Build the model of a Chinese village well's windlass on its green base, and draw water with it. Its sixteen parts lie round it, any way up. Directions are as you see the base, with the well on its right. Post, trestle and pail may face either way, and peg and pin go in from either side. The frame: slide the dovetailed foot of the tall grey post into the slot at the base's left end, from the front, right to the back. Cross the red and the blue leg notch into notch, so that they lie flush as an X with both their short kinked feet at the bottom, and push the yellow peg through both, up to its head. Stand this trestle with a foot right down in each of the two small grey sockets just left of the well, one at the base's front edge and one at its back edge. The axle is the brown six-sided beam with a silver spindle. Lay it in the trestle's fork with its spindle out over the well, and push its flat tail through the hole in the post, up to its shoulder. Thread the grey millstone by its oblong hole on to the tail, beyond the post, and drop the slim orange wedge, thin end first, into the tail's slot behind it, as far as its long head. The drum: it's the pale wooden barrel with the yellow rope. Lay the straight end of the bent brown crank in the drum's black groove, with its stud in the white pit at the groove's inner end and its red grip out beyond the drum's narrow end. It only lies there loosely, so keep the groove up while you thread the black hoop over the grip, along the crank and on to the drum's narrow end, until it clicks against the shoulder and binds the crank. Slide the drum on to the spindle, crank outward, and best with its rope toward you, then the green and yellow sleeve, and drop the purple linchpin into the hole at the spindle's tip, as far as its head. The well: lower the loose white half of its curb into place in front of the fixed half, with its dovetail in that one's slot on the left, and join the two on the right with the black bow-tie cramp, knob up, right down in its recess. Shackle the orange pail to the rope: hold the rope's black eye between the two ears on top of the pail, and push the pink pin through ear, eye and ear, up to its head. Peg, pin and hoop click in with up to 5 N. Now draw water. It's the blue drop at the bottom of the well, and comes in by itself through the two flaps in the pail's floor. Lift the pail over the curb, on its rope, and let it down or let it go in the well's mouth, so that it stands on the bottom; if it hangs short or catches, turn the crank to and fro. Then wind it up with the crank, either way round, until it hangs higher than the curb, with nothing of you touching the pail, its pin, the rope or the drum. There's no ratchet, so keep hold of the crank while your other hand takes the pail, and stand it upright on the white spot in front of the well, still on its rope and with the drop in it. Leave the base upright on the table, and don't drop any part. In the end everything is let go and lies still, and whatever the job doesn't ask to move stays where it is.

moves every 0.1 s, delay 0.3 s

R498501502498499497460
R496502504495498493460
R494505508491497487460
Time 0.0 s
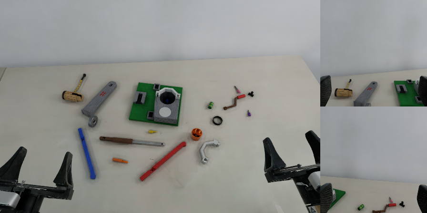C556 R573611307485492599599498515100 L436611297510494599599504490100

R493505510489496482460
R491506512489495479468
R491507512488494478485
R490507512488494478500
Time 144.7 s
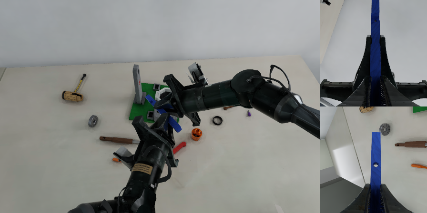C556 R497618331419556518551582474012 L503610320529513595452417526012

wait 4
L500501500500501500514
L500500500500501500513
L500501500500500500510
hold
hold
hold
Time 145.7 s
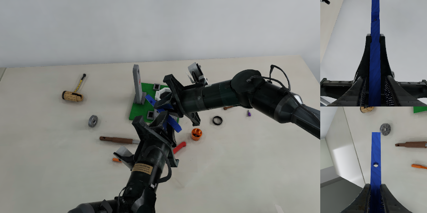C556 R497618331419556518551582475011 L503610320529513595451417526023

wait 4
L496499491
L494497481
L489496471
L484494467
L483494468499500501500
L483495471498501501500
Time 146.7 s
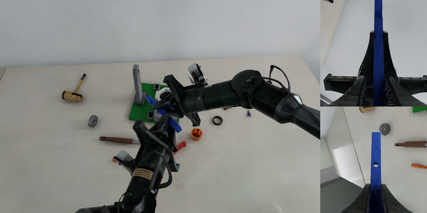C556 R497619331419556518551582475011 L503610314530513594452417527023

R502502503503498498490 L489500490496501501500
R505504505506495497490 L495505508494501501500
R509508509512491494490 L499510522492501501500
R513511513516488491490 L502512528490502500500
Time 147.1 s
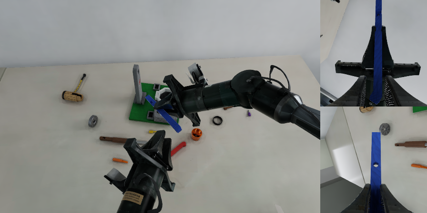C556 R497619331419556518551582475011 L500609305532515594452417529023

R513511513518485490490 L502511533489503499500
R513510512519484489490 L502511537488503498500
R509506507514488492490 L502507526491503498500
R506504505513488493490 L500507526490504498500
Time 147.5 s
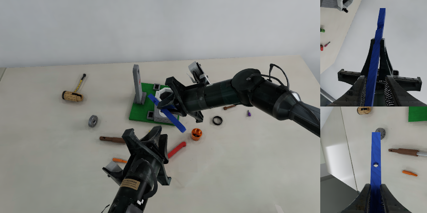C556 R500623335421559518558581490011 L498614313531526591452421539023

R505504504513487493490 L498508531489504498500
R504503504512488493490 L497507530490504498500
R503503502514486492490 L495503531489507498500
R502503501515484490490 L493500533487510497500
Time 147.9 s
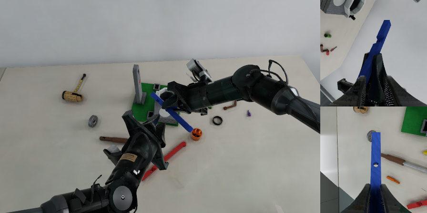C556 R502625337423562517564577507011 L497617322534535588451427548023

R501503501517482489490 L489494531488514498500
R500503501518482489490 L487490526489517499500
R498502499518481489490 L483486517491519502500
R496500498518481488490 L480483511492520504500
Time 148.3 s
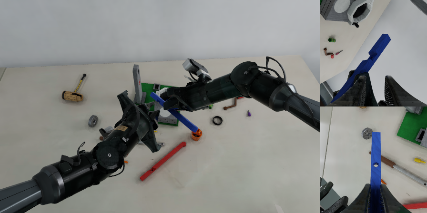C556 R504627338427567515568568529012 L493619335542546578452438562023

R496499499517481488490 L472485503492520506500
R496499500517482488490 L466489498491520508500
R497499501517482488490 L475500500491517507500
R498499501518482488490 L487509503493513506500
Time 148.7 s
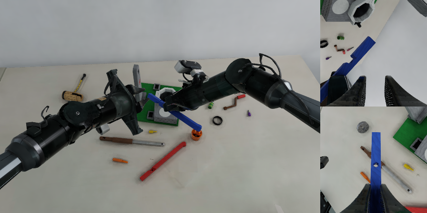C556 R503627338432572514566552553012 L485614341555555563467445577023

R498498502518482489490 L502514507496508504500
R498497503518482489490 L512515509499505502500
R497496504518482488490 L511507507
R498496505518482488490 L508500504
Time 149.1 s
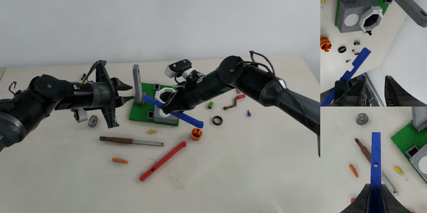C556 R502627338437576515561537571012 L478616342559564550481451585023

R498495505518482488490 L505494503
R498495506517482488490 L503493503
R498494507517482488490 L503493502
R498493507517482488490 L503493502
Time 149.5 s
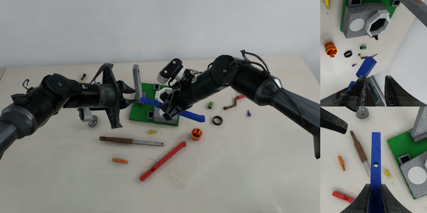C556 R501627339443580518547513587012 L480620343559566547485452586023

R498492507518483488490 L502495502
R498492507518483487490 L502496501
R498491508518483487490 L501498500
R498489510518483487490
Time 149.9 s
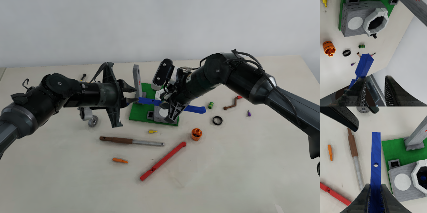C556 R500625340448583522532495595012 L481619343559565547485451586023

R498488510518483487490
R498488510517484488490
R499491507512489491490
R499492506511491492490
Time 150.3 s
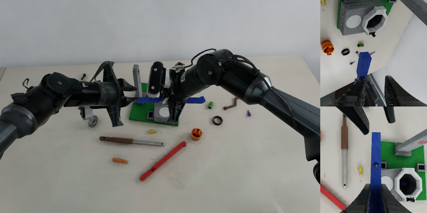C556 R499623342454584528512474596012 L481619344560564548485451586023

R499491506510491492490
R498490507511490492490
R498489508511490492490
R498489507511491492490
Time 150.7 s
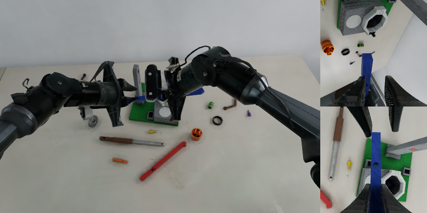C556 R498621344458584534496461592012 L481619344560564548484451586023

R499492505508494495490
R499494504505496497490
R500495503503498498490
R499495503503499499490
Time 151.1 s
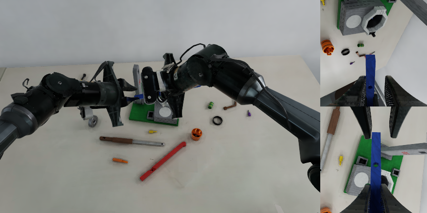C556 R498619345460583538486453587012 L481619344560564548484451586023

R499496503
R499496502
R499496502
R499497502
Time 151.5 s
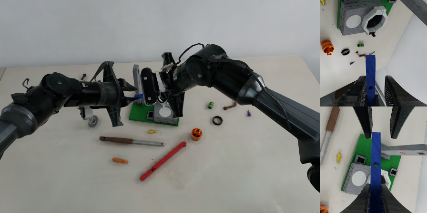C556 R498619345460583539483452586012 L481619344560564548484451586023

R500498501
hold
hold
hold
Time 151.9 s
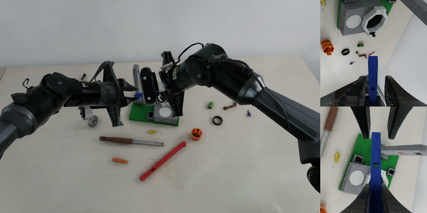C556 R497618346461583540483451585012 L481619344560564548484451586023

L503504502
L505507503499500499500
L506509503
L504510503
L504510503
L505511504
